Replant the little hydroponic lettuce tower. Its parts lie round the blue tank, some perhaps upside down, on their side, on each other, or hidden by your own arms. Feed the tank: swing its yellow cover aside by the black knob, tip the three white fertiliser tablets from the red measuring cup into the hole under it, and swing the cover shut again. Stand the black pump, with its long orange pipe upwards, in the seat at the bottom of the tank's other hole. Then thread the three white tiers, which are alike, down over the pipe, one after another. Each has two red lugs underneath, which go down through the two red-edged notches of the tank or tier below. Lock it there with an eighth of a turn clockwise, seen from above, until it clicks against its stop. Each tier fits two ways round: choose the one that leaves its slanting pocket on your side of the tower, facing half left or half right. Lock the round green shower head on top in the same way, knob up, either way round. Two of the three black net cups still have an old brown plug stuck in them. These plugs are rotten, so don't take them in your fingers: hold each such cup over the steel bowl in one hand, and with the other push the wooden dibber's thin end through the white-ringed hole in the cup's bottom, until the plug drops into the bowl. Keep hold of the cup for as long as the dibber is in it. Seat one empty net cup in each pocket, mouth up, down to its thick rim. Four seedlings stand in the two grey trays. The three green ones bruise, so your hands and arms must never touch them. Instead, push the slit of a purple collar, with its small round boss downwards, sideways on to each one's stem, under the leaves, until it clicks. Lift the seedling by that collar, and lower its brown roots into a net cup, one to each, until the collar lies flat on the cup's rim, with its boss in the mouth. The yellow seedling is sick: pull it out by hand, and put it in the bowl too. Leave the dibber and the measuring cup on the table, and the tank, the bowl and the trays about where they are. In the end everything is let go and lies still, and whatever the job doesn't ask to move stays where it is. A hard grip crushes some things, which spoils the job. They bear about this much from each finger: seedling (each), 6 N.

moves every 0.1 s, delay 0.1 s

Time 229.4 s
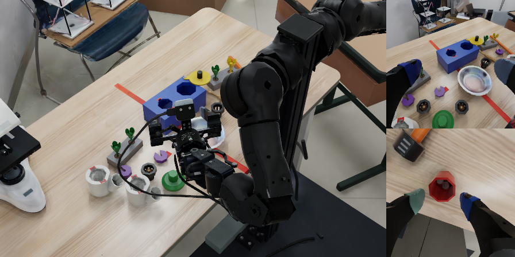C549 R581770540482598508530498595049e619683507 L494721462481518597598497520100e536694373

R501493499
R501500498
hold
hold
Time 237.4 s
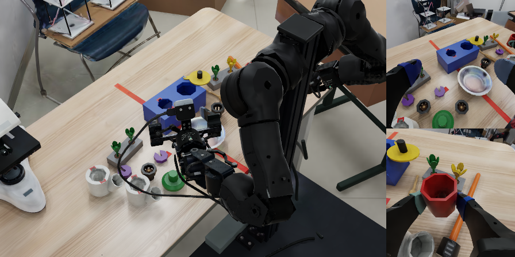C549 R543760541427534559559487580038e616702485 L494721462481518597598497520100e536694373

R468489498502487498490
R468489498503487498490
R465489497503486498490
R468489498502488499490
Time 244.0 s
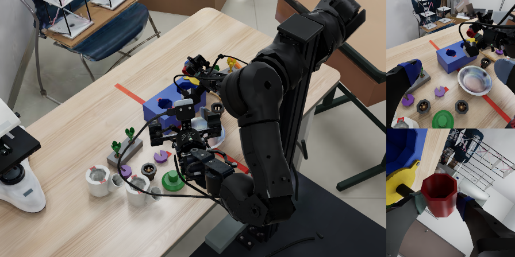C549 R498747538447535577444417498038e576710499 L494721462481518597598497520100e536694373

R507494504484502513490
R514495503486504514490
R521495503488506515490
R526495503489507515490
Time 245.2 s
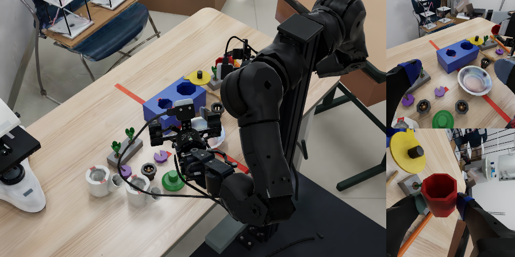C549 R526748541442536573507413549038e605705497 L494721462481518597598497520100e536694373

R531506504490510516490
R532508504491509515490
R533508505492509514490
R533509505492509513490e515497472
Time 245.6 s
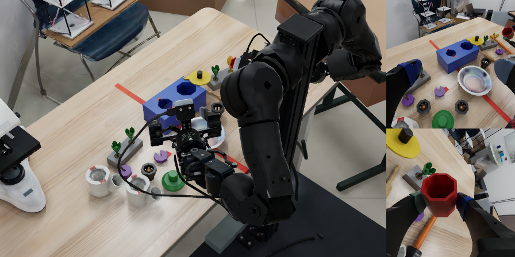C549 R538751542443534575533426558038e613703491 L494721462481518597598497520100e536694373

R532508505492509514490e513499467
R534510504490510515490
R534510503490509514490
R532511503490509514490e505498475
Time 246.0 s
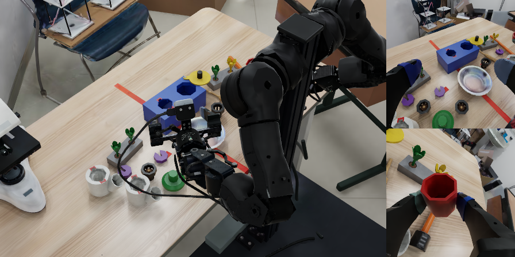C549 R550755543445532578555443562038e617701482 L494721462481518597598497520100e536694373

R532513503491509514490e501501475
R534515504490510514490
R533516504490509514490
R532517503491509514490
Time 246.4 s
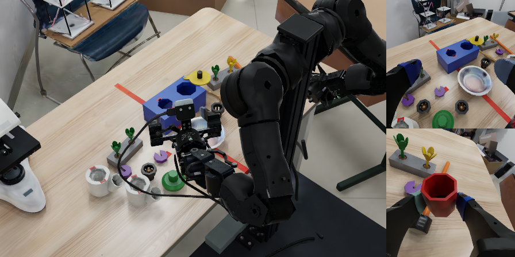C549 R561760543448531579572466561038e618701474 L494721462481518597598497520100e536694373

R532519502491509514490
R521513502494506508490
R518512503495505506490
R515511504495505509490
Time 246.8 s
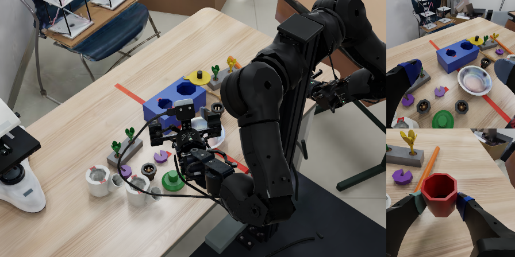C549 R571767543450532581582485556038e617702472 L494721462481518597598497520100e536694373

R518513504495506509490
R511508503498504506490
R505508502499502502490
R501509501
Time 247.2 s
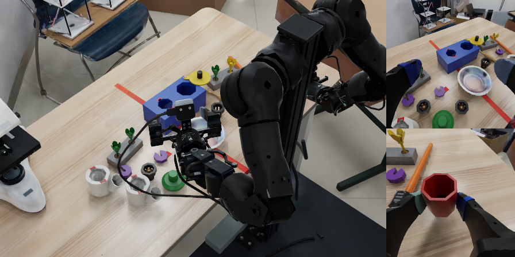C549 R576771544452532582585496552038e615704473 L494721462481518597598497520100e536694373

R500509501
R500509500
R500508500
R499508500500500501490
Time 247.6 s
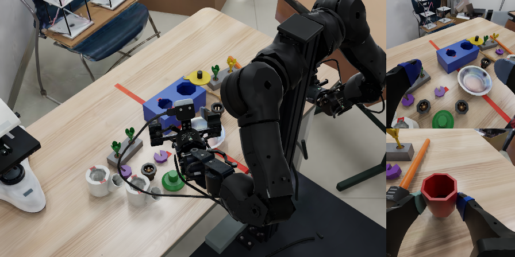C549 R577775544452532582586497551038e613705474 L494721462481518597598497520100e536694373

R499508499
R499506500
R499503500
hold
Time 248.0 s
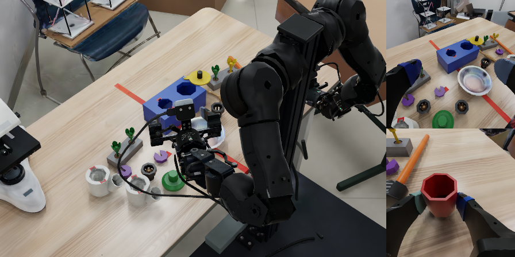C549 R577777544452532582586497551038e611707475 L494721462481518597598497520100e536694373

hold
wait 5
R500502500
R501504500
R501506500
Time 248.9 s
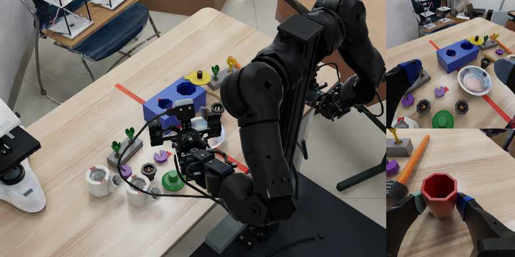C549 R576778544452531582586498551038e610708476 L494721462481518597598497520100e536694373

R500506500
R500506500
R500505500
R501503500
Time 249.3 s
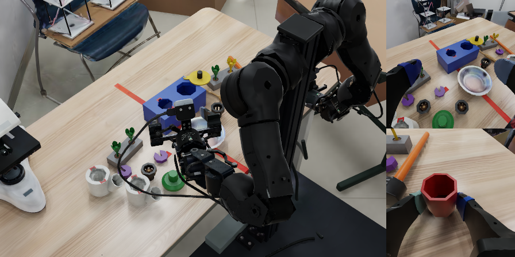C549 R576779544452531582586498551038e608709477 L494721462481518597598497520100e536694373

R500502499
R501503498
R501503498
R501503498
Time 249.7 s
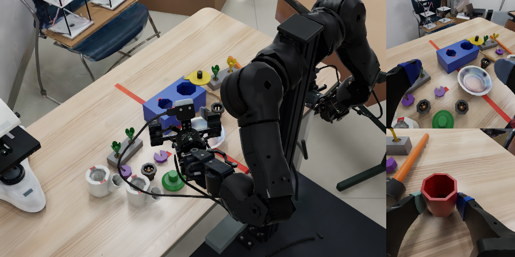C549 R576779544452530582586498551038e607709477 L494721462481518597598497520100e536694373

R501503499
R501502499
R500500500500500500490
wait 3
R500500500500500500514
R500500500500500500513
R501500500500500500511
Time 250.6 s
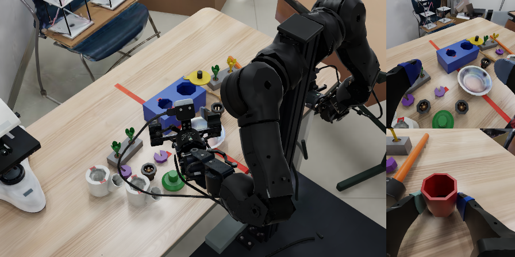C549 R576780544452530582586498551043e607709477 L494721462481518597598497520100e536694373

R500498501
R500498501
R500498501
R505493496
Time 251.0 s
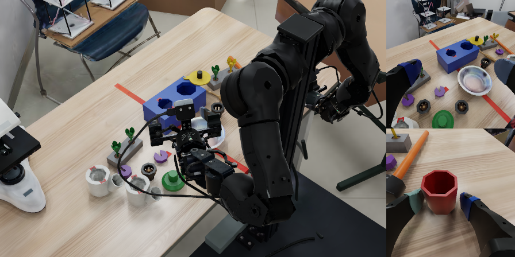C549 R577780544452531582586498551049e608709477 L494721462481518597598497520100e536694373

R511488490501501499500
R516483482
R517480479
R510487486
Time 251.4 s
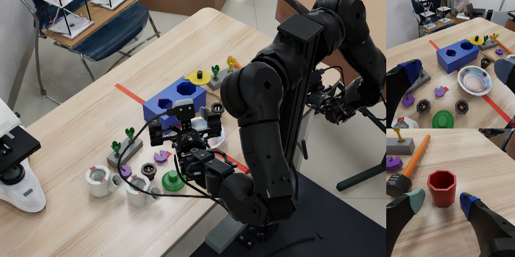C549 R580775539452530583586497551049e613706472 L494721462481518597598497520100e536694373

R504495496
R500498502
R501499502
hold
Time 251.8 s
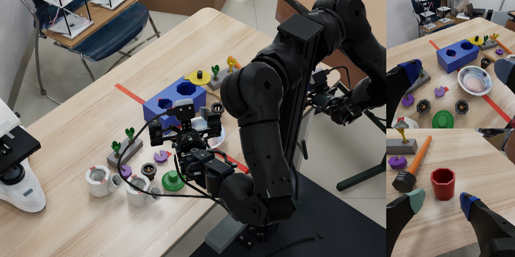C549 R582773536452531582586497551049e616703469 L494721462481518597598497520100e536694373

hold
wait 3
R481486501497494496500
R461473502494488492500
R455466501496486494500
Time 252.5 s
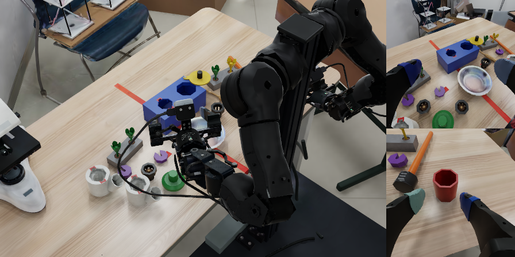C549 R578772537451537579584495554049e618701470 L494721462481518597598497520100e536694373

R460473499496488495500
R465480497495490494500
R476486498497493497500
R475488498497493497495
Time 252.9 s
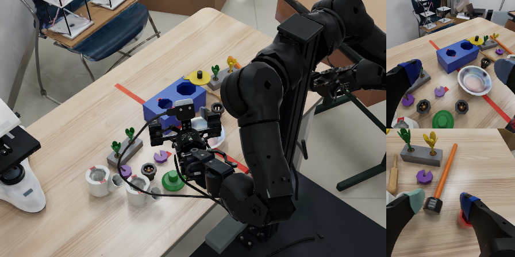C549 R563762537443545569574492566049e623696474 L494721462481518597598497520100e536694373

R472491499495491494495
R462483501496489495500
R474488502499493498500
R474490500498493497494
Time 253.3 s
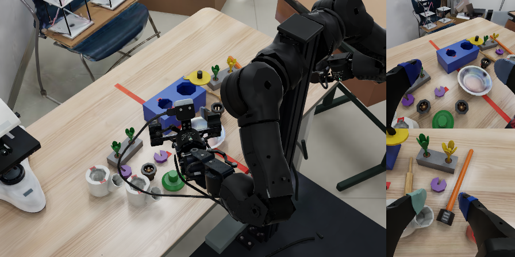C549 R553758537440553559566491575045e623695480 L494721462481518597598497520100e536694373

R470493498495491494494
R462486500495489495500
R461486501495489495493
R461488501495489494493
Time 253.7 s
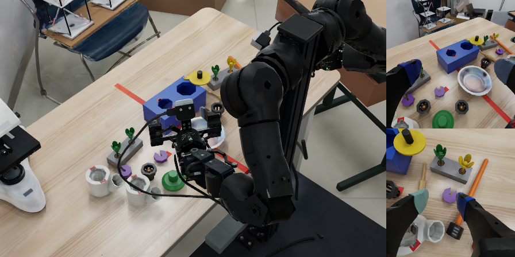C549 R542756537439563548556491582038e619698488 L494721462481518597598497520100e536694373

R462488501496489495496
R462492501496489495500
R464498502495489493500
R467500503495491494500
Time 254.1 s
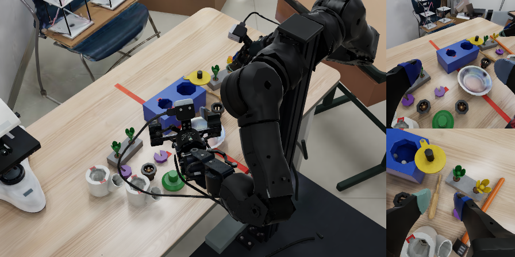C549 R528752537439572534542493590033e610701498 L494721462481518597598497520100e536694373

R478499501497495497500
R483501500498496497500
R484504499497495496500
R482503500497495497500
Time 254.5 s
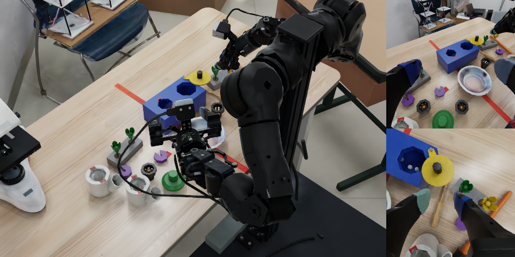C549 R520752537441577526534495594033e600704503 L494721462481518597598497520100e536694373

R486502500498496498500
R489502499498496498500
R491503499498497498500
R491502499499498498500
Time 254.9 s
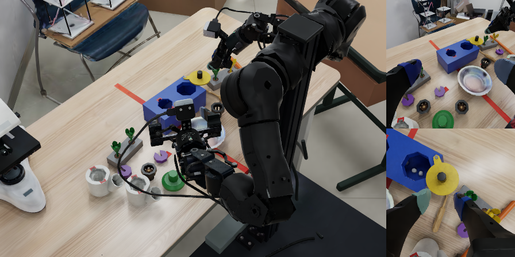C549 R515753538442579521529496596033e594705506 L494721462481518597598497520100e536694373

R492502499499498498500
R491502499499497499500
R493502499499497499500
R496502498
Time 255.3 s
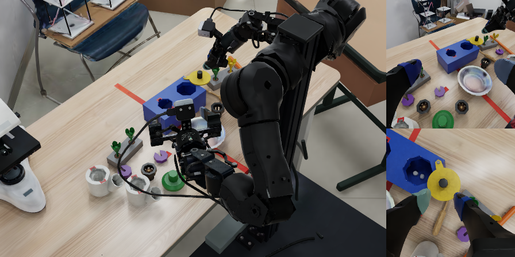C549 R512753538443580518527497596033e591705507 L494721462481518597598497520100e536694373

R499502499
R499502498
R499502498
hold
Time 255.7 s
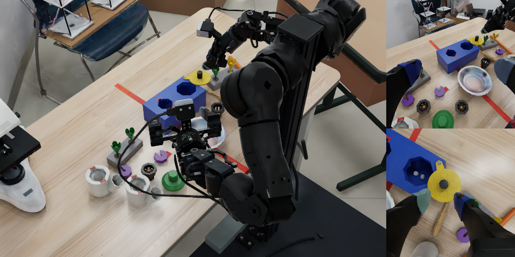C549 R511753538443581517526497597033e590705507 L494721462481518597598497520100e536694373

hold
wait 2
R496508502
R493514504
R494515504
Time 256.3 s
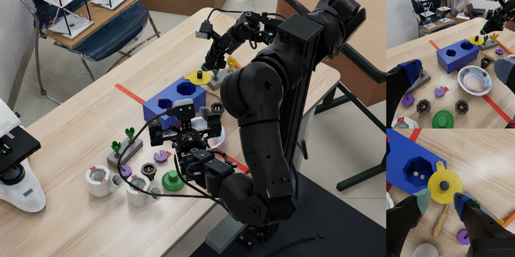C549 R510755538443581517525497597033e588705507 L494721462481518597598497520100e536694373

R495512503500501500494
R496510502500501500493
R497509501
R497507501
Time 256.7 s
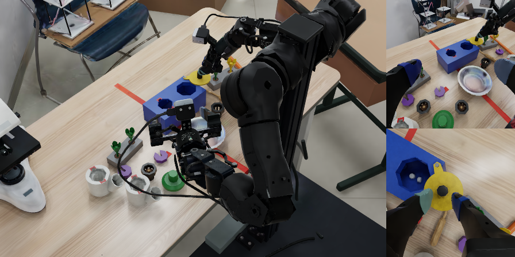C549 R508760539444581517526498597027e585706507 L494721462481518597598497520100e536694373

R498505501
R498505500500500500492
R498506501501500500492
R497506501501500500495
